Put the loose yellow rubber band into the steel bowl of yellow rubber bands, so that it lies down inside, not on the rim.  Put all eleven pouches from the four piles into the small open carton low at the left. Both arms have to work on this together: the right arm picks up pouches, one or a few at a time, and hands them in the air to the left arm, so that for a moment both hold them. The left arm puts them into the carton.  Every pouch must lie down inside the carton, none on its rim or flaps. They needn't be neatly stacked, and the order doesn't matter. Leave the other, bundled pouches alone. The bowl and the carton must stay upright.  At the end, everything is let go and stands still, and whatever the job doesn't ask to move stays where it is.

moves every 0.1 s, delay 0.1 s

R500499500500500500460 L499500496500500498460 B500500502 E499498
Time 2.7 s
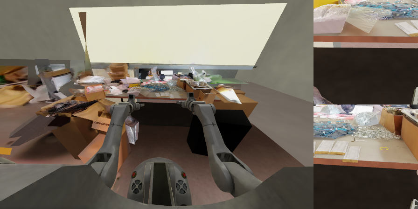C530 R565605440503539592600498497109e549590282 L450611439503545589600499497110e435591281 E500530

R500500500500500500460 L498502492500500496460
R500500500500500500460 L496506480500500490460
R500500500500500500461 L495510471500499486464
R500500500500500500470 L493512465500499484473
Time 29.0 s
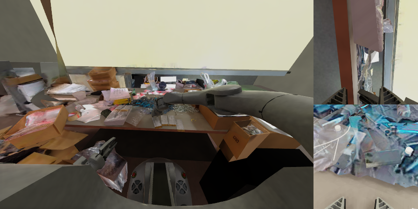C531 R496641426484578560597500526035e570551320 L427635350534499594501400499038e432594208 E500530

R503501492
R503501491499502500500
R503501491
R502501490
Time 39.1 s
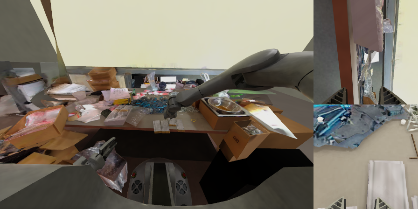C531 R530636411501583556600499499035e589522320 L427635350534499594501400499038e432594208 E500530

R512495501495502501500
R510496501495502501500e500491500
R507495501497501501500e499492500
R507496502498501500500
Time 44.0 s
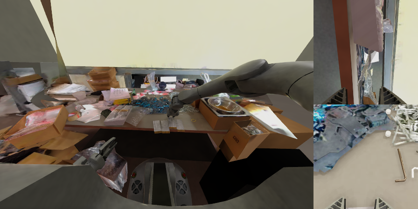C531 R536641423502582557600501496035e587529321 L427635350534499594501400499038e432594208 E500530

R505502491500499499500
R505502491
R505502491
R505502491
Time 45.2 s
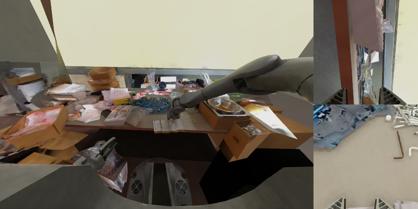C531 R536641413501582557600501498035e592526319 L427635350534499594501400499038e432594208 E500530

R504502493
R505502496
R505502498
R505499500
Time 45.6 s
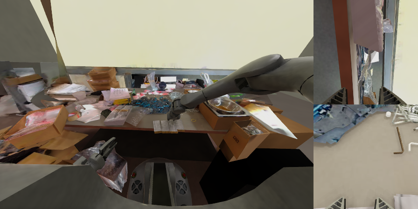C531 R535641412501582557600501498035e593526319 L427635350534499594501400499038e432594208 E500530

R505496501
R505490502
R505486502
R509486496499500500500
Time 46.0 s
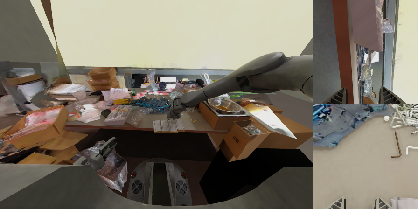C531 R536638413502582557600500498035e594524318 L427635350534499594501400499038e432594208 E500530

R512489490498501500500
R521494481496502500500
R527498476495502500500
R526499478495502499500
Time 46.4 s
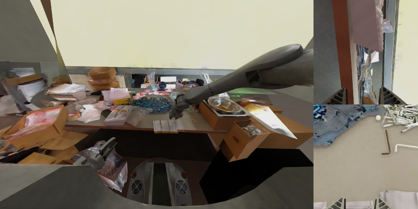C531 R543635406501585553600501496035e599519315 L427635350534499594501400499038e432594208 E500530

R521499482496502499500
R518500484496502500500
R517501485497502500500
R514500488497501499500e506490495
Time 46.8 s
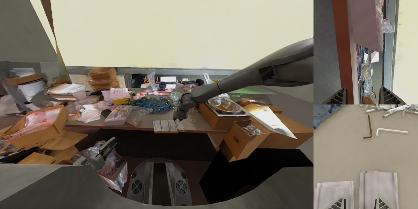C531 R549635400502587548600501494035e604516312 L427635350534499594501400499038e432594208 E500530

R512500490e503490497
R507499494499501500500
R505500496
R507501496
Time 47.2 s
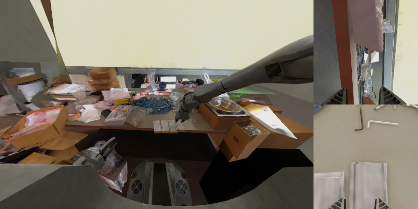C531 R551634398503588547600501493035e605514311 L427635350534499594501400499038e432594208 E500530

R508502494499500499500
R508501494
R507501494499501499500
R506501495
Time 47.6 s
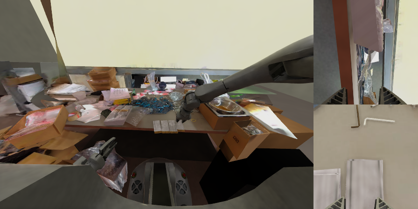C531 R552634396503589546600500493035e606514310 L427635350534499594501400499038e432594208 E500530

R505501497e499494500
R505501499e499495500
hold
R502501500
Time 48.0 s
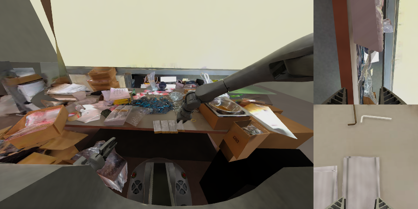C531 R553634395504589546600500492035e606513310 L427635350534499594501400499038e432594208 E500530

R502501500
R502501500
R502501499
hold
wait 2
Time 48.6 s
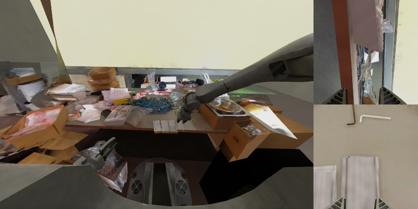C531 R553634395504589546600500492035e606513310 L427635350534499594501400499038e432594208 E500530

hold
R500500506
R501500511500499500500
R500502522
R499503532
R498503523
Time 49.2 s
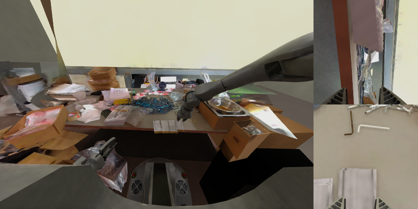C531 R555634406504588547600499493035e602514313 L427635350534499594501400499038e432594208 E500530

R498506521499499501500
R497507529
R498506524499499500500
R497511515
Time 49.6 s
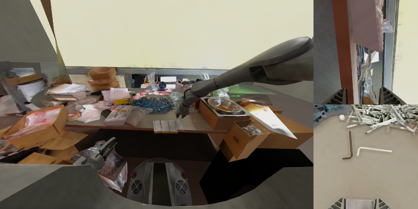C531 R556635415504588546600499494035e598518316 L427635350534499594501400499038e432594208 E500530

R496515513
R496515508
R495514501
R495510498
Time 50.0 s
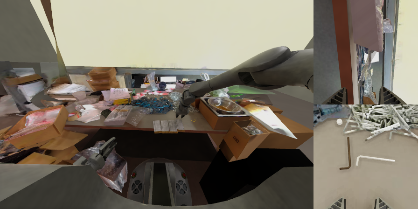C531 R556640419504589546600499494035e594521318 L427635350534499594501400499038e432594208 E500530

R496507499
R496503498
R496502496
R497502493
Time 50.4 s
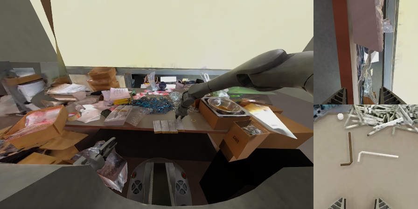C531 R555642418504589546600499494035e594522318 L427635350534499594501400499038e432594208 E500530

R496502490499498501500
R497502489
R498501490
R499501490499499500500
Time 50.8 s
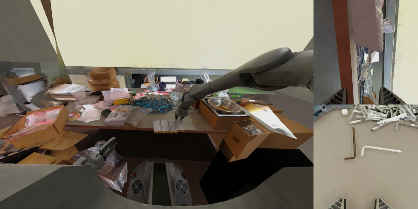C531 R554642415502589546600500496035e596522317 L427635350534499594501400499038e432594208 E500530

R500502490e508502496
R500502492500499500500e508502496
R498502492
R498501495
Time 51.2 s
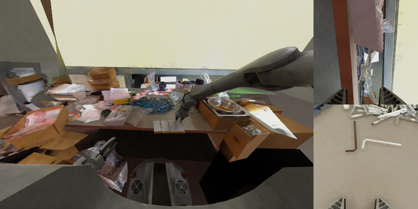C531 R554642412501589546600500497035e598521316 L427635350534499594501400499038e432594208 E500530

R499502496
R501499499
R501495500
R501489501
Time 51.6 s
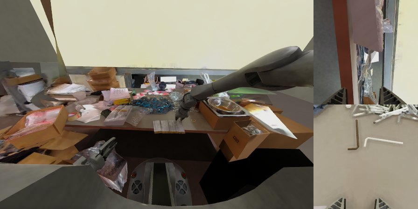C531 R554640412501589546600500498035e599520316 L427635350534499594501400499038e432594208 E500530

R501484502
R505485495499500500472
R509488487499501500472
R517493477498502500490
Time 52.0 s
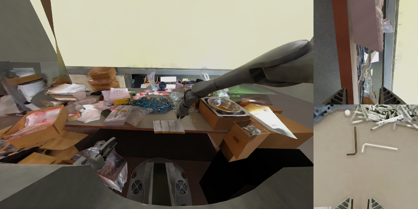C531 R556636409502589545600499497002e602517313 L427635350534499594501400499038e432594208 E500530

R522495473499503501506
R521495476499503501500
R521495476499503501500
R522494474499503500500
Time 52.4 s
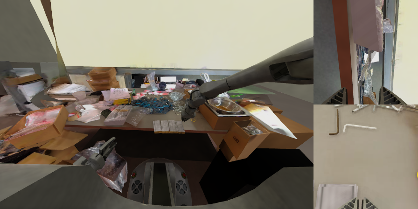C531 R564635399503590543600500494004e610514307 L427635350534499594501400499038e432594208 E500530

R523494473499503500500
R522494474499503500500e524502474
R522494473499504501500e524503472
R520495473499503501500
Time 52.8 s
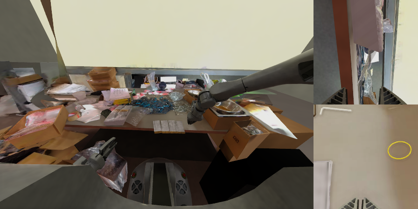C531 R573633388505591541599500490004e618513298 L427635350534499594501400499038e432594208 E500530

R513496484
R510496488500502501500
R512497486
R511497487
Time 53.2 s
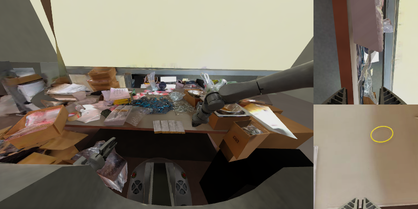C531 R579632380505591541599500487004e624513290 L427635350534499594501400499038e432594208 E500530

R508497489499501500500
R507498490
R506499492
R504500495
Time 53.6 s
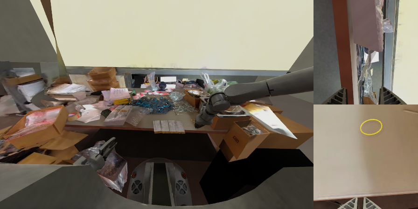C531 R582632377505591540599500486004e626513286 L427635350534499594501400499038e432594208 E500530

R503499496e501496498
R504500494499501500500e501496497
R502497496
R502498495
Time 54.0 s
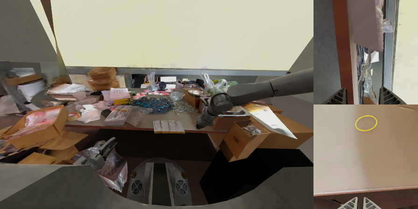C531 R583631375506592540599500485004e627513285 L427635350534499594501400499038e432594208 E500530

R503499495
R502500498
hold
hold
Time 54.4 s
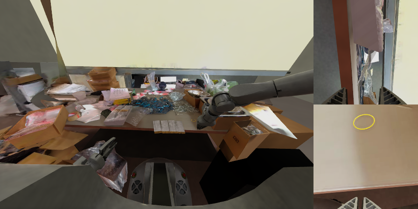C531 R584631374506592539599500485004e627513284 L427635350534499594501400499038e432594208 E500530

hold
R501501504
R502502510499499500500
R503503523498498500500
R505505531497497500500
R503505522497498500500
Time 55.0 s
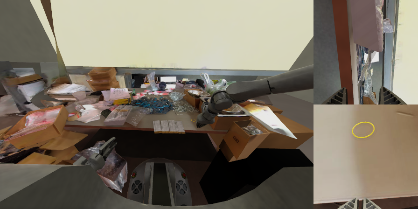C531 R586632384505592538599500488004e623512291 L427635350534499594501400499038e432594208 E500530

R503506521497498500500
R503506529497497501500
R504507533497497500500
R504508532497497500500
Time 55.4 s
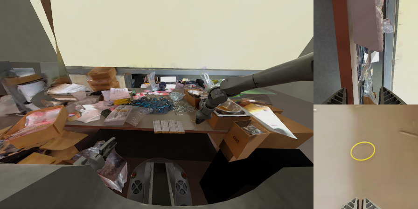C531 R589633394504594535600499491004e617512299 L427635350534499594501400499038e432594208 E500530

R503508531497497501500
R503507528497497500500
R500505516498498500500
R498508512
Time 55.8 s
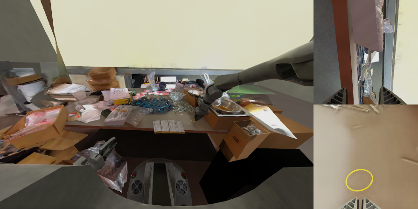C531 R591635406502595532600500494004e609516309 L427635350534499594501400499038e432594208 E500530

R498509514
R498510514499499500500
R498509511e487516510
R497506505
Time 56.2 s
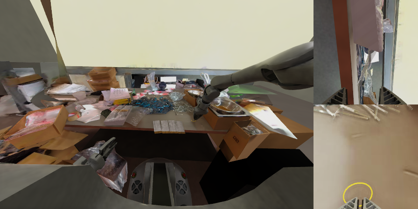C531 R591638411502595532600499495004e605519312 L427635350534499594501400499038e432594208 E500530

R498508501
R497507502
R496507503
R496506503
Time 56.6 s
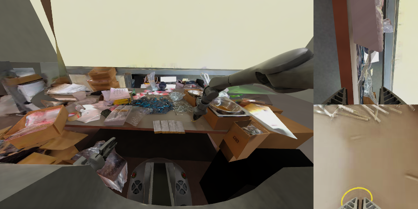C531 R591640411503595532600499495004e603522313 L427635350534499594501400499038e432594208 E500530

R496506501
R496506500
R496505501
R496503502
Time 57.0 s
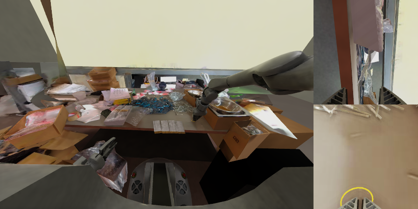C531 R591642411502595531600499495004e602524313 L427635350534499594501400499038e432594208 E500530

R496502502
R496502502
R497502502
R497502501
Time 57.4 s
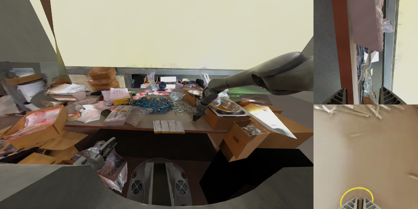C531 R591642411502595531600499495004e602524313 L427635350534499594501400499038e432594208 E500530

R497502501
R497502501
R497502501
R498502501
R498502501
R497502501
R498502501
R498502501
R498502501
R498502500
R498502500
R498502499
R498502497
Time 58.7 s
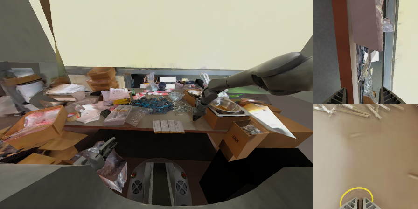C531 R591642412502595532600500495003e602524313 L427635350534499594501400499038e432594208 E500530

R498501495
R497501493
R497502492
R498502492
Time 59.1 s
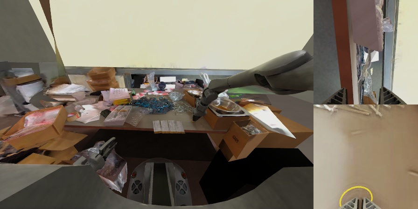C531 R590642410502595532600500495003e604523312 L427635350534499594501400499038e432594208 E500530

R499502491
R499502490
R500502489
R500501490
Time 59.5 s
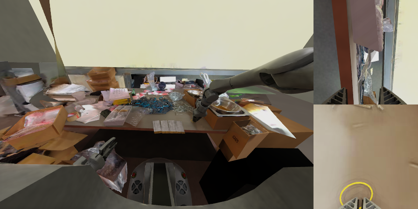C531 R590642407502595532600500495003e607521310 L427635350534499594501400499038e432594208 E500530

R500501490
R500501491
R500501491
R500501491
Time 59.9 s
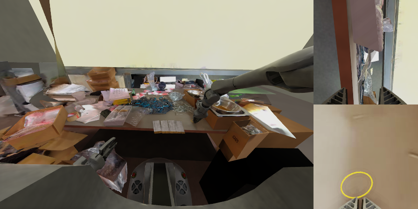C531 R590642404502595532600500495003e609520308 L427635350534499594501400499038e432594208 E500530

R500501491
R500501490
R500501490
R500501491
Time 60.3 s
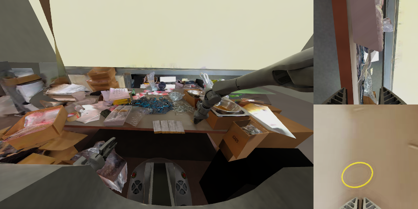C531 R589642400502595532600500495003e612519306 L427635350534499594501400499038e432594208 E500530

R500501491
R500501491
R500501491
R501501490
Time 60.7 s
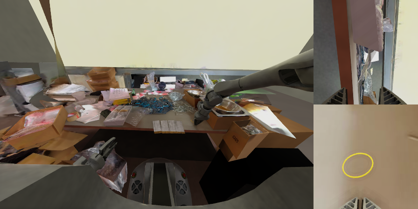C531 R589642397502595532600500495003e614518304 L427635350534499594501400499038e432594208 E500530

R501501490
R500501491
R500501491
R500501491
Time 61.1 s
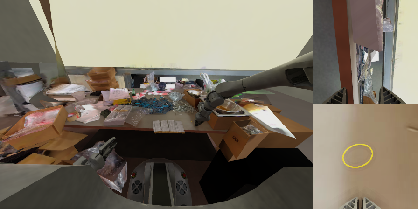C531 R589642393502595532600500495003e616517302 L427635350534499594501400499038e432594208 E500530

R500501490
R500501490
R500501491
R500501491
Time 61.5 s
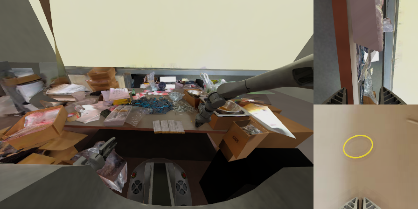C531 R589642390502595532600500495003e618517300 L427635350534499594501400499038e432594208 E500530

R500501491
R500501491
R500501490
R500501490
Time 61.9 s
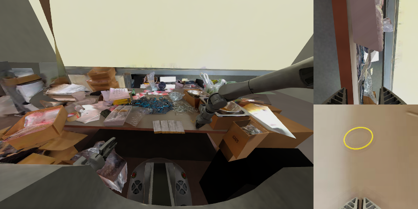C531 R589642387502595532600500495003e619516297 L427635350534499594501400499038e432594208 E500530

R500501491
R500501492
R500501494e504505495
R500501494e504505495
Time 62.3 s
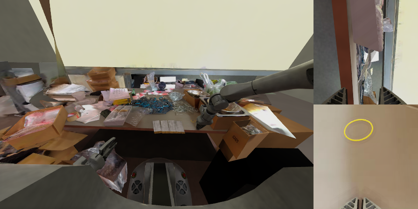C531 R589642384502595532600499495003e621516295 L427635350534499594501400499038e432594208 E500530

R499501492
R498501493
R499501495
hold
